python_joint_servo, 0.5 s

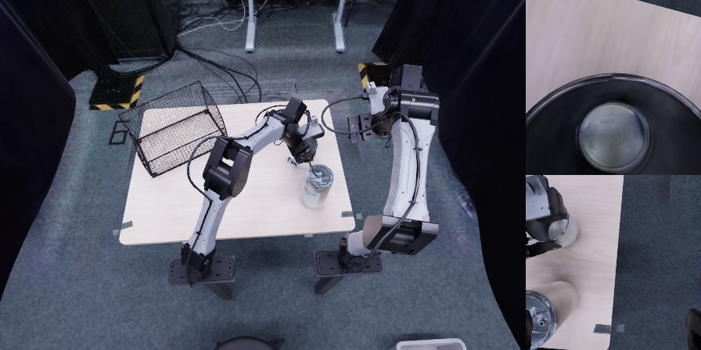R joints -13 79 99 -83 -8 -17, 283 -271 313, 47 3 -88, 10 -99 1, 98. L joints -37 131 106 -41 18 32, 400 -136 72, 14 -49 -86, -95 -30 1, 97. Camera -196 25 949, 49 0 -87, -5 -100 -2
right.servo_j([-0.235, 1.375, 1.724, -1.457, -0.143, -0.302])
right.gripper.move(0.098)
left.servo_j([-0.647, 2.279, 1.858, -0.713, 0.310, 0.551])
left.gripper.move(0.097)

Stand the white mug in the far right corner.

right.servo_j([-0.270, 1.667, 1.666, -1.422, -0.529, -1.028])
left.servo_j([-0.624, 2.189, 1.830, -0.770, 0.320, 0.573])
left.gripper.move(0.098)
